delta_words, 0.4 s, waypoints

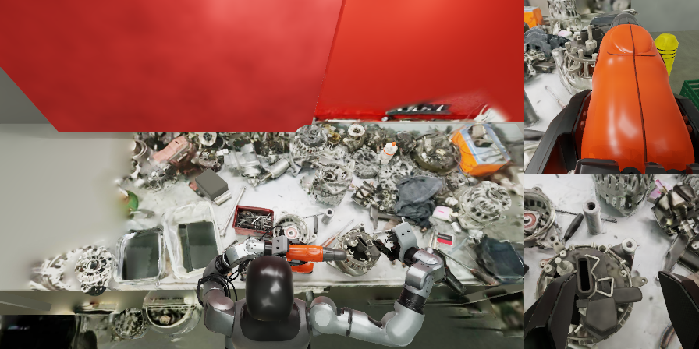R 401 872 307, -34 64 69, 90 1 43, 57. L 154 927 271, 99 13 -7, -8 3 -100, 50. Camera 1098, 2 85 52, 100 -2 0

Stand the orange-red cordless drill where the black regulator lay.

R right 0 open 1 L right 2 down 3 away 2 tipnear 3 ccw 1 tipright 1 close 42
